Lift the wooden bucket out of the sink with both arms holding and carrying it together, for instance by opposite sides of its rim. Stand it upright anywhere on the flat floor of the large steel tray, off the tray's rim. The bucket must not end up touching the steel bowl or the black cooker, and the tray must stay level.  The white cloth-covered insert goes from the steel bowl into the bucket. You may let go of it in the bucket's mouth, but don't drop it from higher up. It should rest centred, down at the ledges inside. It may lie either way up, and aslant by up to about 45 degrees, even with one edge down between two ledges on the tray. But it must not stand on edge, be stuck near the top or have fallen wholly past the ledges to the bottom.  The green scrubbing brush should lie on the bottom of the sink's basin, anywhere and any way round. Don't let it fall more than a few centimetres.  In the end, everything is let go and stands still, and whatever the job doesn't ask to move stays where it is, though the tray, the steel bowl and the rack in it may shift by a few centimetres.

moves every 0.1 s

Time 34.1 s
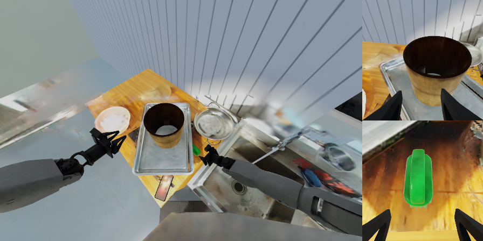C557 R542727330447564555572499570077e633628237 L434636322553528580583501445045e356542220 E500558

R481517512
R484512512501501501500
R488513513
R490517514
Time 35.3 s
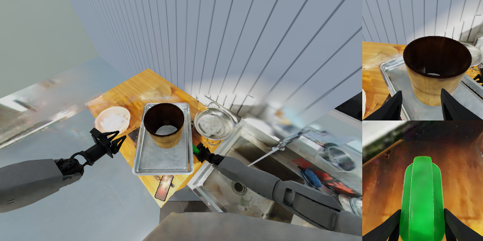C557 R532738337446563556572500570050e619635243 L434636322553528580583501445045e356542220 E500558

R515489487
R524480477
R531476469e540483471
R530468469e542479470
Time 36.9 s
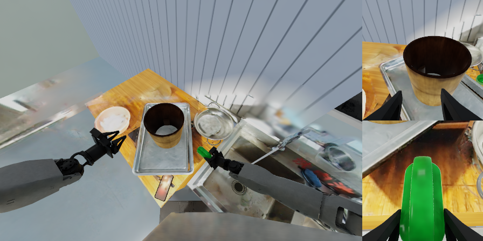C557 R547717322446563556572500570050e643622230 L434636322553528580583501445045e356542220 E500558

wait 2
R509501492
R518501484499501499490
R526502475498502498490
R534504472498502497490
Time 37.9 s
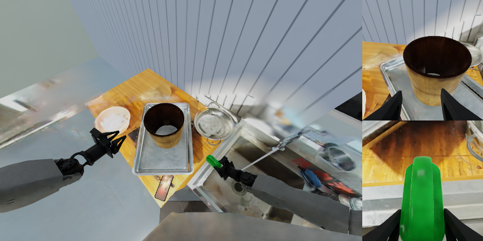C557 R563718306450566556575500566050e653613220 L434636322553528580583501445045e356542220 E500558

R521502483
R521501483e509489486
R524501479499501499490e510487484
R527503470
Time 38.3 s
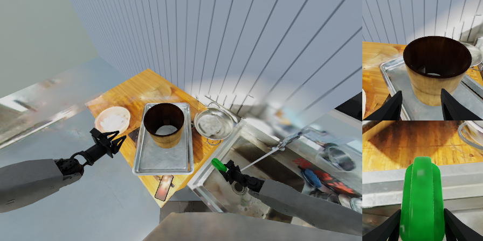C557 R569717301451566557576500565050e656609216 L434636322553528580583501445045e356542220 E500558

R533510467497502498490
R532512470498503498490
R530513473498503498490
R526520476498502498490
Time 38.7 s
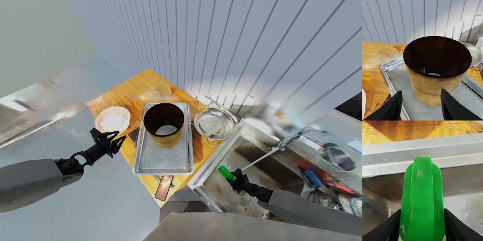C557 R580721290454569556578501563050e660603211 L434636322553528580583501445045e356542220 E500558

R524527479498502497490
R521530482498503497490
R512533487498503499490
R505536491498503500490
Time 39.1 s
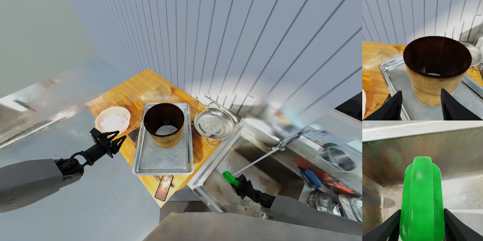C557 R589734283460572556581499559050e658606209 L434636322553528580583501445045e356542220 E500558

R502538494498502500490
R501538496499502499490
R501538497499503499490e477528494
R500538499499503500490e474529495
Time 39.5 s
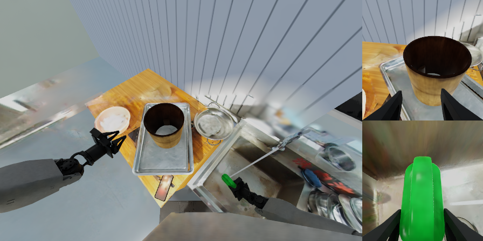C557 R591749281463574556583500556050e650616208 L434636322553528580583501445045e356542220 E500558

R499539496499502500490
R500539496498502499490
R500538499
R498522502
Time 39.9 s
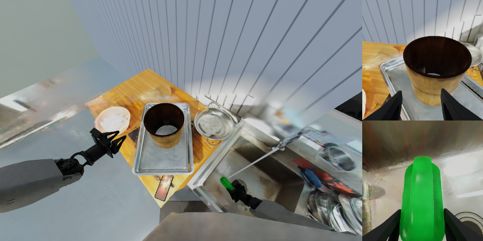C557 R591764279465576555585501553050e640626208 L434636322553528580583501445045e356542220 E500558

R498522505500502500490
R499528504
R504536503500502498490
R497521503
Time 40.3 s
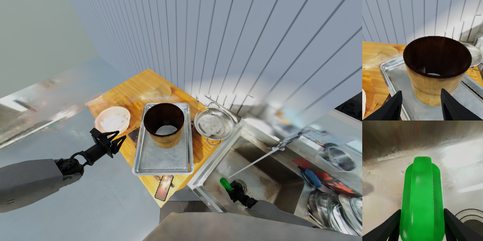C557 R593774279467577555586500551050e632633209 L434636322553528580583501445045e356542220 E500558

R494517503
R496517504500500501490
R506520505
R501515504e478513503
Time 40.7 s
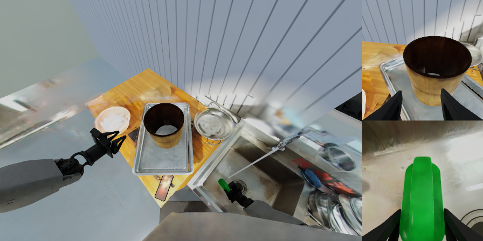C557 R592781278467577554586500551050e624638211 L434636322553528580583501445045e356542220 E500558

R499512505e480511503
R497510503
R497509500
R500508501
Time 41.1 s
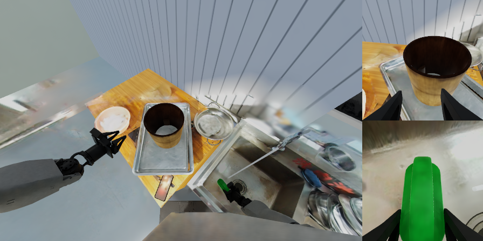C557 R591786278467577555586501551050e617642212 L434636322553528580583501445045e356542220 E500558

R501507504
R501506505
R499505505
R499502504501500500525
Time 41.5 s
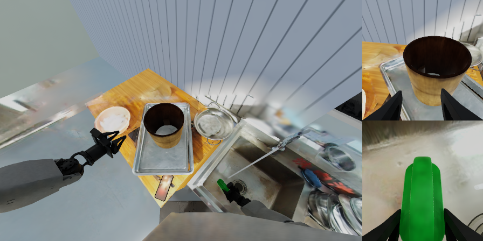C557 R591789278467577555586501551050e613644214 L434636322553528580583501445045e356542220 E500558

R499500503501500500525
R501499503501500500522
R502499503500500500505
R501499502
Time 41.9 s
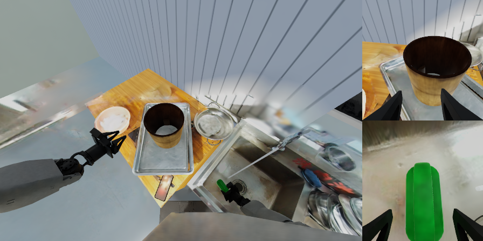C557 R591789279467577555586501550073e612644214 L434636322553528580583501445045e356542220 E500558

R502499502
R502499502
R501500502
hold
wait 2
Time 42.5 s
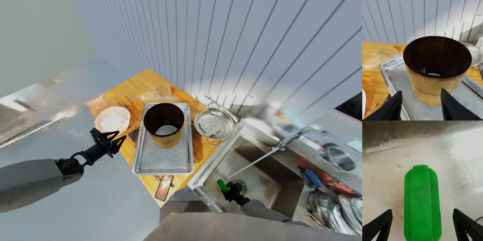C557 R591789280467577555586501550073e613643214 L434636322553528580583501445045e356542220 E500558

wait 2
R502487498
R502475497
R505462497501498499500
R512471492500498497500
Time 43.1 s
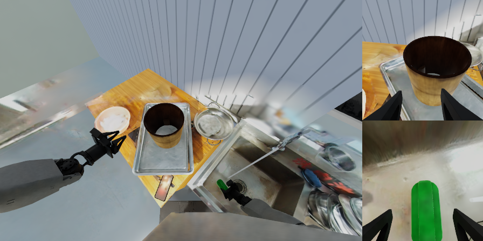C557 R589778281467576556586500551073e624638211 L434636322553528580583501445045e356542220 E500558

R511467493499497497500
R506475494499498497500
R495463502501493496500
R499475502501494496500
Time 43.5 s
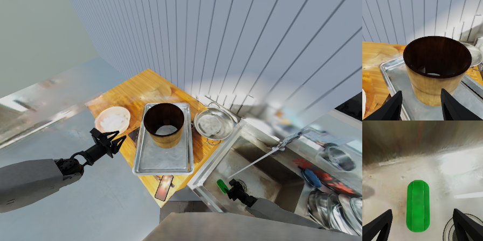C557 R591767281468577555583496555073e637629208 L434636322553528580583501445045e356542220 E500558

R496462505502491495500
R504454510502490490500e533470498
R498441515503486490500e537463500
R501441517503487490500
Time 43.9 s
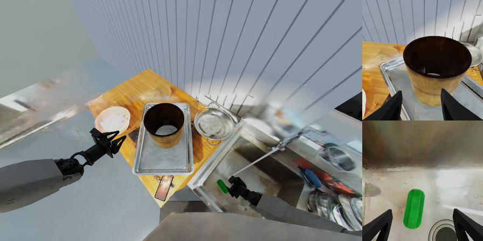C557 R589749285469580551573485567073e648618209 L434636322553528580583501445045e356542220 E500558

R501442514502487489500
R498443522503486489500
R496444529504485489500
R495448537504485489500
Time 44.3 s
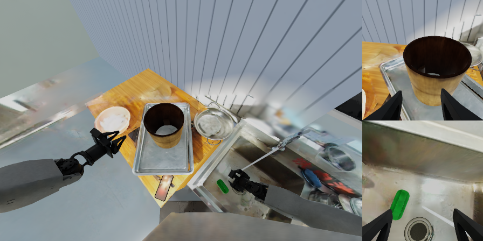C557 R588728293472583548555473579073e658607213 L434636322553528580583501445045e356542220 E500558

R493451541504486489500
R492458548504486489500
R490463552504486489500
R492472550504489491506e495505522
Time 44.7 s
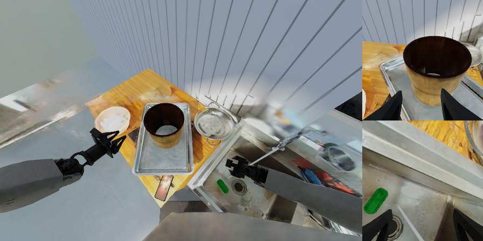C557 R585714309476586545533463587074e660603222 L434636322553528580583501445045e356542220 E500558

R491479545504491493506e492508520
R489487536502492494500
R493494521500495496500
R494491528502495496500
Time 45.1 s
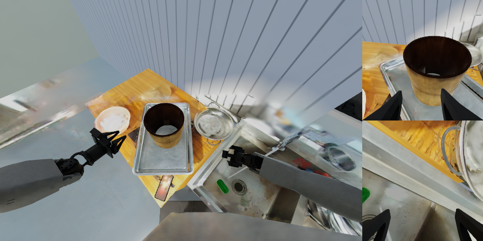C557 R582709321478587545522460589078e657605229 L434636322553528580583501445045e356542220 E500558

R494492533502493494500
R494491540503493493500
R492489532503496497500
R492490531502495497506
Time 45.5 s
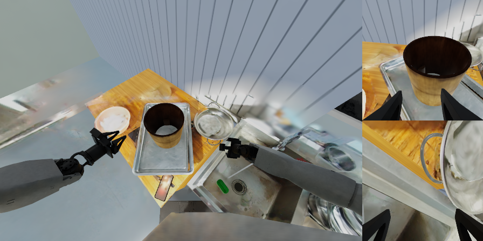C557 R580706334480587545511456589079e654607237 L434636322553528580583501445045e356542220 E500558

R493493531501493495506
R494493537502492494500
R490489531503495497500
R491488532503495497500
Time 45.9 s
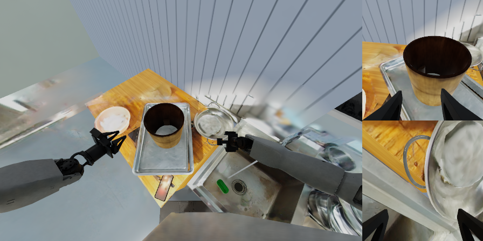C557 R579705343483588544502456590083e651608244 L434636322553528580583501445045e356542220 E500558

R492491533502493495500
R493492538502492494500
R491490530503495497500e488505517
R490489528503495497505e488504516
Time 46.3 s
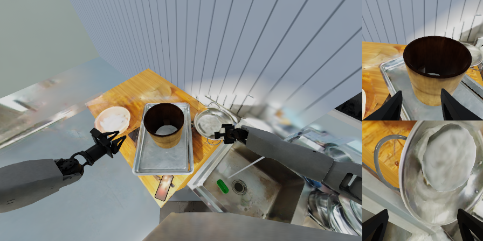C557 R577701356485588545490453588084e646609253 L434636322553528580583501445045e356542220 E500558

R493496523501494496505
R495498523500495495500
R493492525502496497500
R493492521502496498500
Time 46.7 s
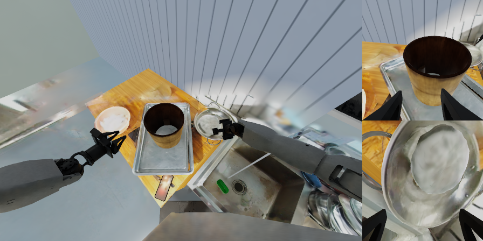C557 R575700363487589544483454587087e642609259 L434636322553528580583501445045e356542220 E500558

R494494516501496498500
R497498511500497498500
R496498509
R496497509501498499500
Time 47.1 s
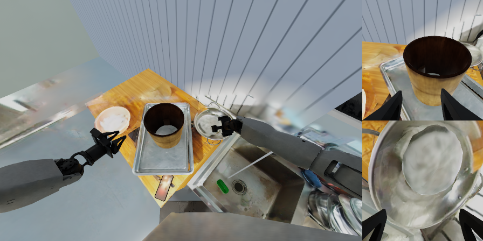C557 R574698368487589545479454586087e640609262 L434636322553528580583501445045e356542220 E500558

R497498508
R497498508501498498500
R497498508501498498500
R497498505
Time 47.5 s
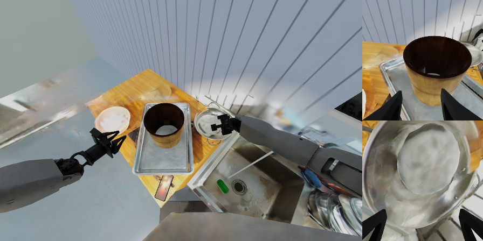C557 R574698371488588545477453585087e639609264 L434636322553528580583501445045e356542220 E500558

R498499503
hold
hold
hold
R498500499
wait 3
R500511504
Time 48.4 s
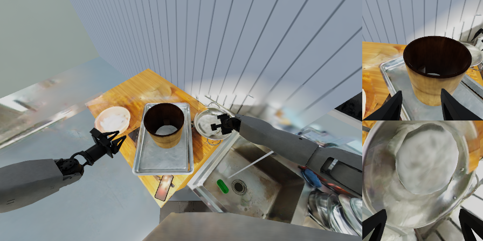C557 R573698372488588545476453585087e637609265 L434636322553528580583501445045e356542220 E500558

R500522509
R500532512
R499535513
R499536511
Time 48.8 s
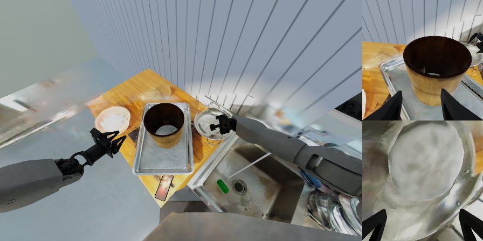C557 R574707377488588546476453585087e632613268 L434636322553528580583501445045e356542220 E500558

R499537510
R499537510
R498527506
R497523502
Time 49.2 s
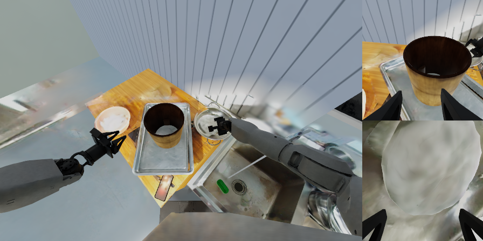C557 R574721381488588545476453585087e621618271 L434636322553528580583501445045e356542220 E500558

R496523502
R502527502
R499527499
R496522499
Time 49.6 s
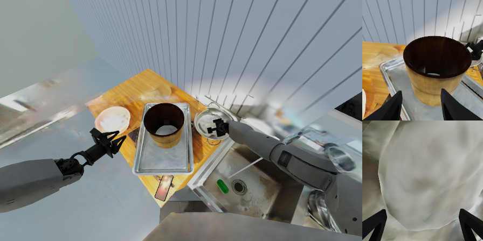C557 R574730383488588545476453585087e614621273 L434636322553528580583501445045e356542220 E500558

R496518501501500501500
R497511505505500502500
R498507506508500502500
R498505504508500502500
